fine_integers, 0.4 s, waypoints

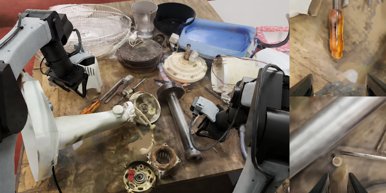R 336 -251 28, 26 50 -82, 88 -47 0, 22. L 432 140 130, 1 -16 -99, -55 -82 12, 60. Camera -99 -53 681, 67 -3 -74, -4 -100 0
33570,-25063,2828,-23446,-14124,-7235,2242,43228,14038,13022,28642,-8650,859,5986

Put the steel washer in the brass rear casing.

34357,-23346,787,-23208,-14189,-7359,2346,43232,14037,13011,28640,-8651,868,5996
